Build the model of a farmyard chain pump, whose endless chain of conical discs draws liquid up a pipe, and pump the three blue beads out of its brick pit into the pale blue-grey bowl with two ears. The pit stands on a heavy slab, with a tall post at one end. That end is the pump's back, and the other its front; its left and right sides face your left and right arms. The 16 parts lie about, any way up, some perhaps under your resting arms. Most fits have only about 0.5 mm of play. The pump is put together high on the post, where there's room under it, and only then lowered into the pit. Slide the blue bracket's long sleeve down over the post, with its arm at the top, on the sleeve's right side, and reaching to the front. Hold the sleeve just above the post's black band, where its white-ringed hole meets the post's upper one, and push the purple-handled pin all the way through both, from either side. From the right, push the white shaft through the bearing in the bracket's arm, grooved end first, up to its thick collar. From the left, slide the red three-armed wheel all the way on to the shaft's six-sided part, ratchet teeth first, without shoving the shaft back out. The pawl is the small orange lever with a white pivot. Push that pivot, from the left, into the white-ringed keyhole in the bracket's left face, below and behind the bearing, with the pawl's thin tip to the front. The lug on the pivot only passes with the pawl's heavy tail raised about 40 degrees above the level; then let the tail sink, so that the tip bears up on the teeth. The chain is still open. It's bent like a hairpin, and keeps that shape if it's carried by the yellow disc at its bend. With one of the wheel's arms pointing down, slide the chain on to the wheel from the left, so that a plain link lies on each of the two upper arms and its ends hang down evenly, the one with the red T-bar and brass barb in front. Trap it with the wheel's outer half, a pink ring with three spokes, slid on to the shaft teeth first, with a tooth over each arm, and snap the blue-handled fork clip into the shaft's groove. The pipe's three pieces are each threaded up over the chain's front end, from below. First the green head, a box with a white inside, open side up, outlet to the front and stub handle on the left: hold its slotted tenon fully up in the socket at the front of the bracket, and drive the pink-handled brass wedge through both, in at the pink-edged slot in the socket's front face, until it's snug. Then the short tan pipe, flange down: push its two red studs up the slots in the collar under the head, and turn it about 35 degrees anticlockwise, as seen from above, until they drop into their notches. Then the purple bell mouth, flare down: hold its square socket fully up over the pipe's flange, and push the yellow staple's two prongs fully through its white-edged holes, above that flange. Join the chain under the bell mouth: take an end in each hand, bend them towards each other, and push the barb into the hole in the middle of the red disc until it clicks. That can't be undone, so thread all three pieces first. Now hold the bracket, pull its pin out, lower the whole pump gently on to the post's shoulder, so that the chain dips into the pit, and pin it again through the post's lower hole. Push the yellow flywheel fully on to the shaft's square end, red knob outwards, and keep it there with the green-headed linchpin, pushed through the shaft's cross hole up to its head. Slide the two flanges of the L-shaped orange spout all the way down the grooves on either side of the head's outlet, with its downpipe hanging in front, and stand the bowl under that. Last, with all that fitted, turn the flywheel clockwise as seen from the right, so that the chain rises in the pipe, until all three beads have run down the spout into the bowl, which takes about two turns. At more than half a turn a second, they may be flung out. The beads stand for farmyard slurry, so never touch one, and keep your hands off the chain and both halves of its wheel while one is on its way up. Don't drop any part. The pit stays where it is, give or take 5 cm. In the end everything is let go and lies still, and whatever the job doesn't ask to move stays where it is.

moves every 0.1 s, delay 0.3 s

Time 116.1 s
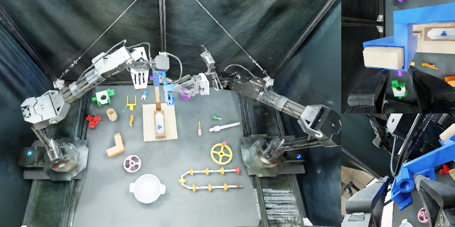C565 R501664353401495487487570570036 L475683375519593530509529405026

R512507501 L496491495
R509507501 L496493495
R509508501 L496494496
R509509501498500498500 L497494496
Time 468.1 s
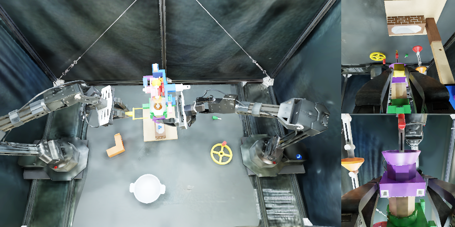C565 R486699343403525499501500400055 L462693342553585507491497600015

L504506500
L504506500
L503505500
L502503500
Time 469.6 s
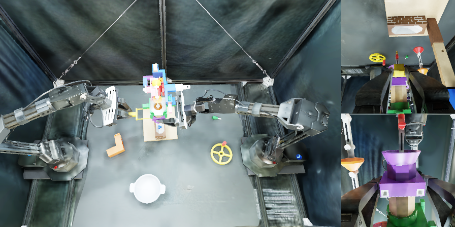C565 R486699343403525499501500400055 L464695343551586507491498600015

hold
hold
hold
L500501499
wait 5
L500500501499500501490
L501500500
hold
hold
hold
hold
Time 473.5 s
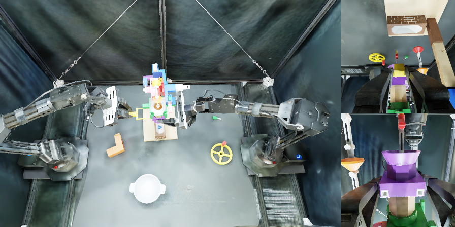C565 R486699343403525499501500400055 L465695343551586507490498599016

L509500501
L511499502
L510499502
L510499501
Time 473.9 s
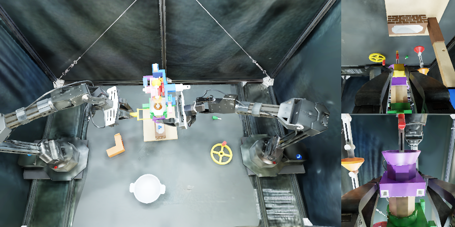C565 R486699343403525499501500400055 L466695342551586507490498599016

L510500502
L509499502
L510500502
L511499502
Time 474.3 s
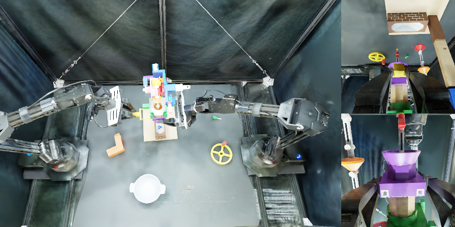C565 R486699343403525499501500400055 L468695343551586507490498599016

L510499501
L510498502
L511499501
L510498502
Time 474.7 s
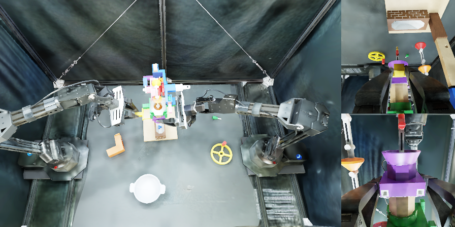C565 R486699343403525499501500400055 L471695343551586507490498599016

L510499501
L510499502
L509499502
L510498502
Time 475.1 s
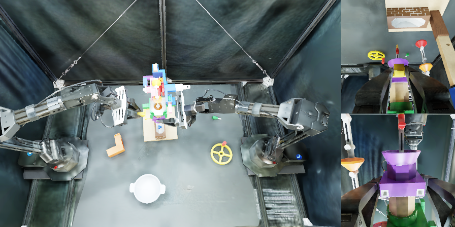C565 R486699343403525499501500400055 L473695343551586507490498599016

L511499501
L510499502
L510499501
L510499501
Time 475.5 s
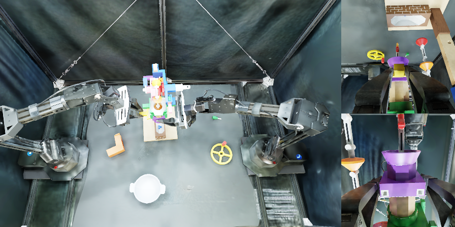C565 R486699343403525499501500400055 L475696343550586507490498599016

L509499501
L509499501
L500500500
L500500500
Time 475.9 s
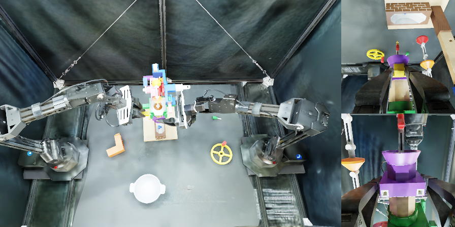C565 R486699343403525499501500400055 L477695343550586507490498599016

hold
hold
hold
L501500500
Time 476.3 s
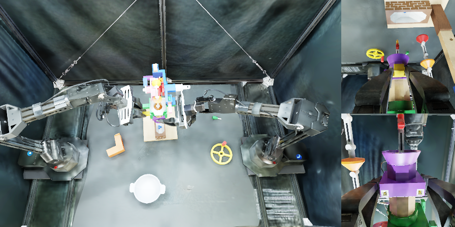C565 R486699343403525499501500400055 L478695344551586507490498599015

L502499501
L504500501
L505499501
L506499501
L507498501
L505498502
L504499501
L504499501
L504499501
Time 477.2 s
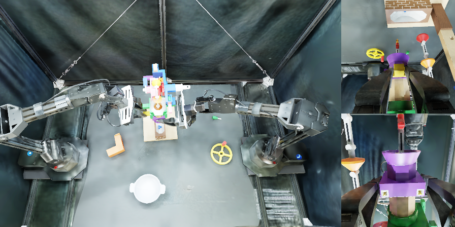C565 R486699343403525499501500400055 L479695344551586507490498599015

L503499501
L503499501
L503498500
L503499501
L503499501
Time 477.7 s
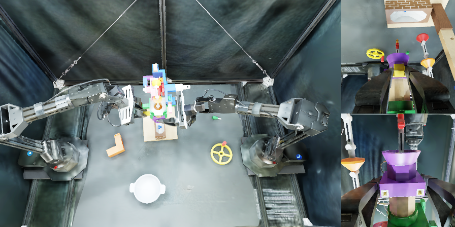C565 R486699343403525499501500400055 L479695344550586507490498600015

L503499500
L504498501
L503498500
L504498500
L503499500
L503498500
L504499500
L504498500
L503498500
L504498500
L504498500
L503499501
L503498501
L503498500
L503498500
R500501499500499500514 L502499500500500500514
R500501500500499500506 L500500500500500500509
L500500501500500500505
R500504501
R508501501 L496492500
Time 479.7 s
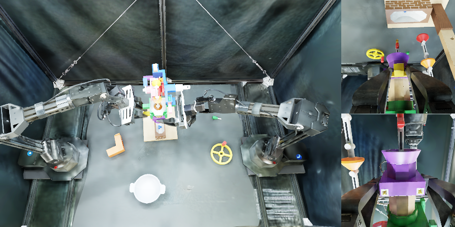C565 R486699343403524498502500400058 L479696344550586507490498599023

R515501502 L492485500
R515501502 L492486501
R514505500 L492483500
R514507499 L492482502
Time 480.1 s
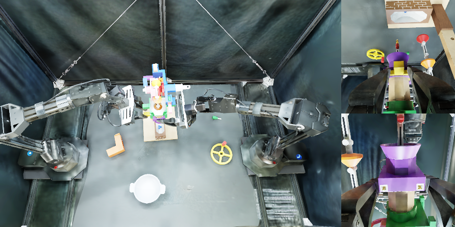C565 R486697343403523498502500400060 L479695343549587506491498600025

R515506499 L491483502
R513507500 L492484503
R512507499 L493486503
R511507499 L493486503
